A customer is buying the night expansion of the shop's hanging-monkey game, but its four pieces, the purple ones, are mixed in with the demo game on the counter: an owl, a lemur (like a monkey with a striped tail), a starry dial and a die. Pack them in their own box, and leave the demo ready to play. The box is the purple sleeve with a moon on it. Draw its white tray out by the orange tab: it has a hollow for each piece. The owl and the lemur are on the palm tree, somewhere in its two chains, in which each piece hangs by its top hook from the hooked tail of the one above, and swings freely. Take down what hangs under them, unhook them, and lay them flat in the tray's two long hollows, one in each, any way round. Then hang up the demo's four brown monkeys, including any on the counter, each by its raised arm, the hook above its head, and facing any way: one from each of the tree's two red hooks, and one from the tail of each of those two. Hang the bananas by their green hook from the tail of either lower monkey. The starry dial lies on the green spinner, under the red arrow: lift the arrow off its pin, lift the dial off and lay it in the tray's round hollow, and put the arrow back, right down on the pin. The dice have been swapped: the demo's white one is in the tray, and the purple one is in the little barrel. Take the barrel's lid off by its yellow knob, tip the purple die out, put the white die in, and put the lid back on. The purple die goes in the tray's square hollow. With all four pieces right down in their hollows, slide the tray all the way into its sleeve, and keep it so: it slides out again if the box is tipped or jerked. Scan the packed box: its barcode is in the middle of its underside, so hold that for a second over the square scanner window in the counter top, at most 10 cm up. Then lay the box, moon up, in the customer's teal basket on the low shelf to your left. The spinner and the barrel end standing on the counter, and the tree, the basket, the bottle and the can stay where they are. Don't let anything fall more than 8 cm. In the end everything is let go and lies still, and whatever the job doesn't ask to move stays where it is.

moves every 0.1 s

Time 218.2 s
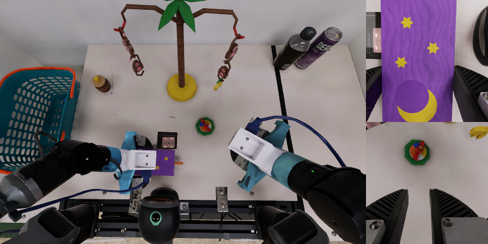C574 R532616271476587544550473582026 L469641258538593499499499400078

L526478536501500493500
L530487544501501497500
L531494545500502498500
L527500536
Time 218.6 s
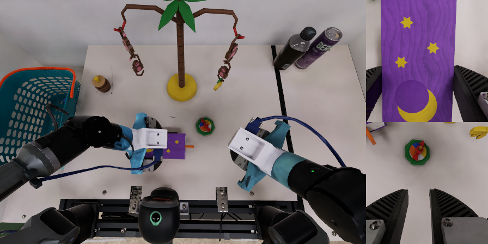C574 R532616271476587544550473582026 L477638271541591500498501400078

L522503528
L513501516
L508498508
L505496503
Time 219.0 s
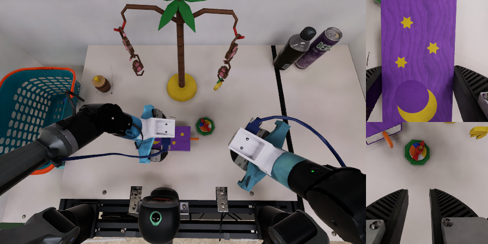C574 R532616271476587544550473582026 L481640276541591499498500400078

L505495502
L504495502
L505495502
L504496501
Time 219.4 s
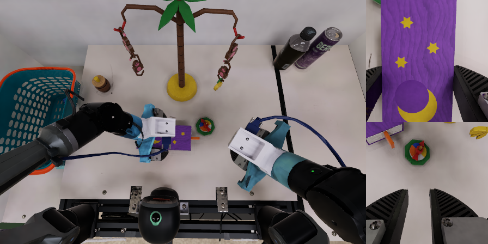C574 R532616271476587544550473582026 L481639277542591499497500400078

L502497500
L501499500
hold
hold
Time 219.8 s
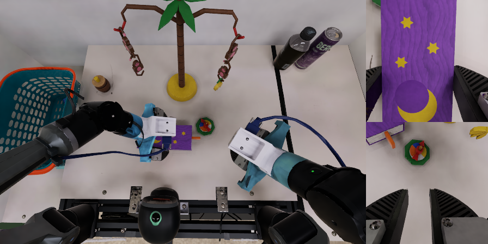C574 R532616271476587544550473582026 L482639277542591499497500400078

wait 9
L485497505500495501500
L470494509500489501500
L452490515500482501500
L439488517500477502500
L433487517499475502500
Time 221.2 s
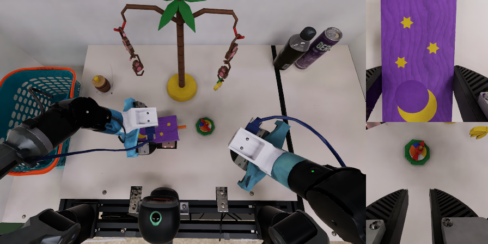C574 R532616271476587544550473582026 L468635282541591507516500401078

L432487516499474501500
L431487513500473501500
L432488511500472501500
L431488509499472501500
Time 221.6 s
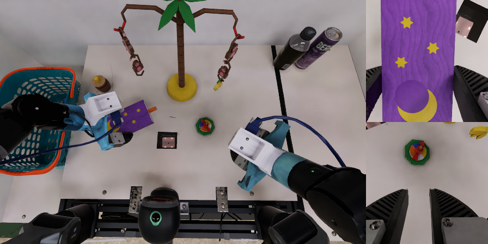C574 R532616271476587544550473582026 L446630288537591520546501411078

L431489508499472501500
L431489506499472500500
L431489506500471500500
L431489505500471501500
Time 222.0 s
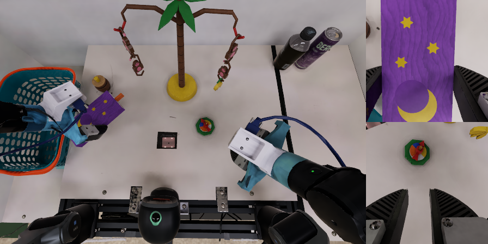C574 R532616271476587544550473582026 L424627290530591529571499430078

L430488505501471501500
L429490504501471501500
L429491502501471501500
L429494500500472501500
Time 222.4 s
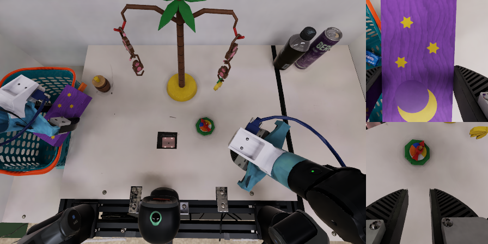C574 R532616271476587544550473582026 L402624292518590538590500456078

L429497498500472501500
L429499496499472500500
L428499495500472500500
L429499494500473501500
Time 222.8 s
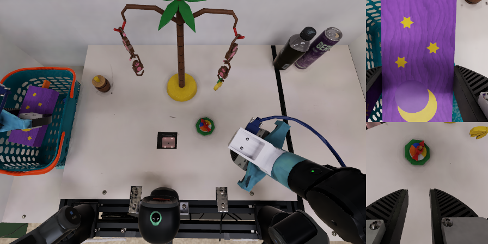C574 R532616271476587544550473582026 L380623291508591541599498485078

L431499493500474502500
L442499494500479502500
L453499494501483502500
L470511496501490502500
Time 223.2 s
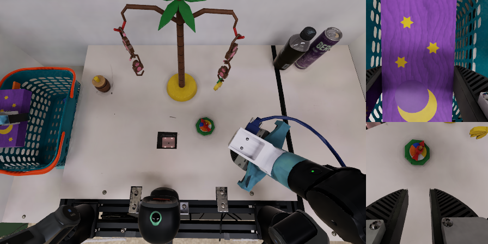C574 R532616271476587544550473582026 L364624289499591542600498507078

L482522498500494502500
L490534499500497502500
L494541499
L495546499
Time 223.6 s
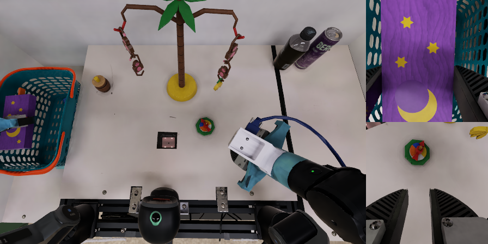C574 R532616271476587544550473582026 L362634289498591541600498509078

L494549499
L494553499499498503500
L494557499498498503500
L493559498498498502500
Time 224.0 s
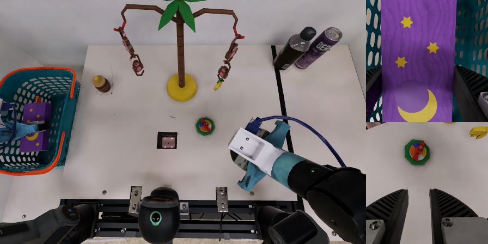C574 R532616271476587544550473582026 L361652289498592540599498511078

L495560499498500502500
L497557499497500502500
L497554498497500502500
L498545497497500502500
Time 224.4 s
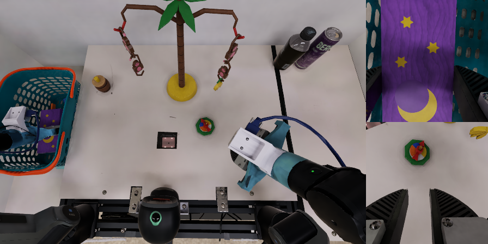C574 R532616271476587544550473582026 L360670289497592538599498511078

L499538497497500502500
L500527497497500502500
L501520497497501501500
L500515497497501501500
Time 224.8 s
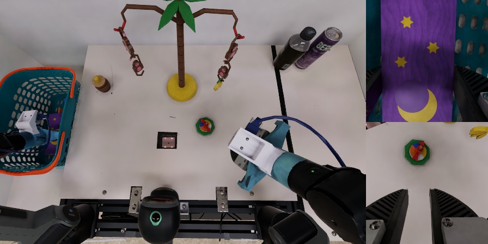C574 R532616271476587544550473582026 L360679289497593536599499512078

L500513498497501501500
L499508499
L499504499
hold
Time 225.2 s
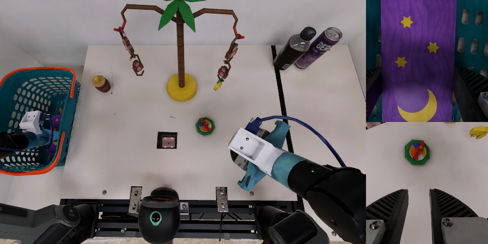C574 R532616271476587544550473582026 L360682289496594535599499512078

hold
L500501498
L500501498
L500500498
hold
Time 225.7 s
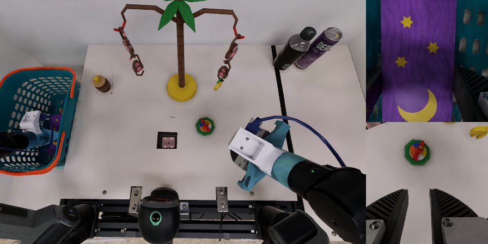C574 R532616271476587544550473582026 L360682289496594534599500512078

hold
hold
hold
hold
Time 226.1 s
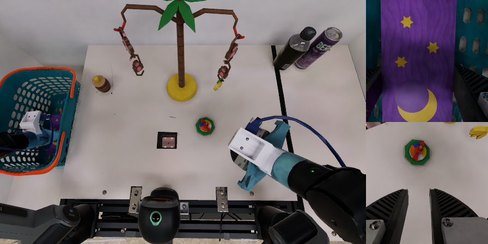C574 R532616271476587544550473582026 L360682289496594534599501511078

L501500499500500500516
L501500499500500500516
L501500499500500500511
hold
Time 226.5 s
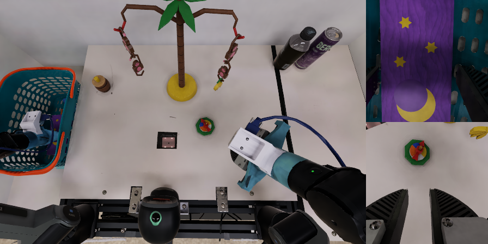C574 R532616271476587544550473582026 L360682289496594534599501510093

hold
hold
hold
L500492499
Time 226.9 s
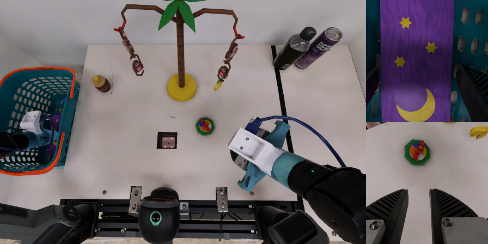C574 R532616271476587544550473582026 L360682289496594534599501511093

L500484499
L500468499
L502458499
L504442498502500498500
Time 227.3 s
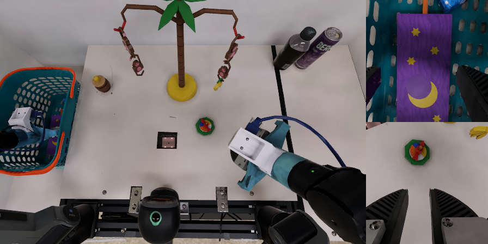C574 R532616271476587544550473582026 L359670289494593535599503511093

L505431497503500498500
L505424497503500498500
L503422496503499498500
L501425497
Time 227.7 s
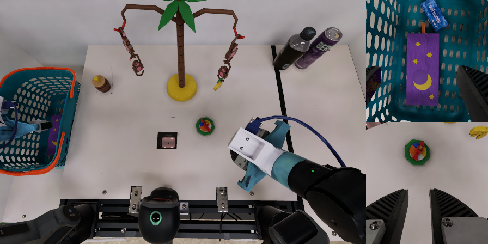C574 R532616271476587544550473582026 L360646290495591540600502510093

L500428497502499499500
L500444496
L500457496501499499500
L499477496
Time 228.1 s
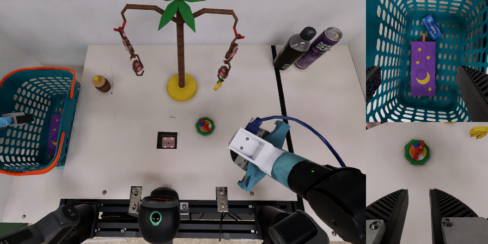C574 R532616271476587544550473582026 L361628289495591542600501510093

L499489497
L498496498
L497498498
L497498499
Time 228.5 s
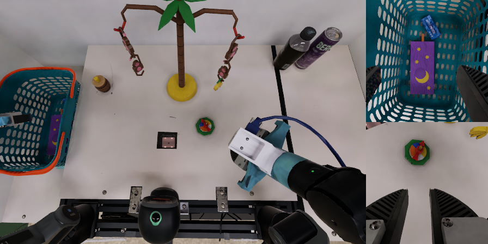C574 R532616271476587544550473582026 L361626289496591542600500510093

L497497499
L497498499
L498499499
hold
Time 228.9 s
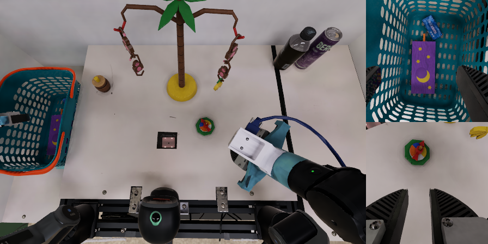C574 R532616271476587544550473582026 L361626289495591542599500511093

hold
hold
hold
hold
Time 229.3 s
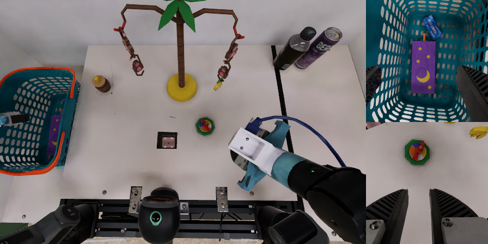C574 R532616271476587544550473582026 L361626289495591542599500511093

hold
hold
hold
hold
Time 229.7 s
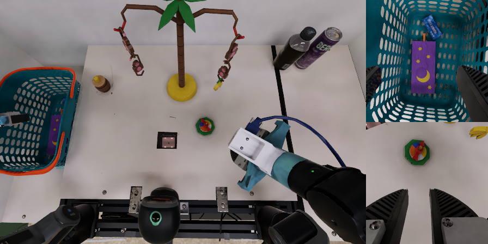C574 R532616271476587544550473582026 L361626289495591542599500511093

hold
hold
hold
hold
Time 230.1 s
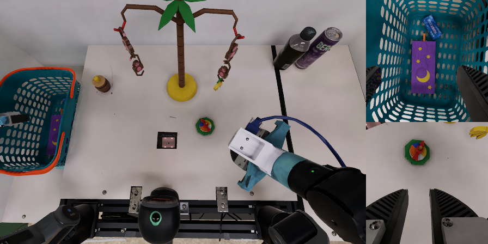C574 R532616271476587544550473582026 L361626289495591542599500511093

done
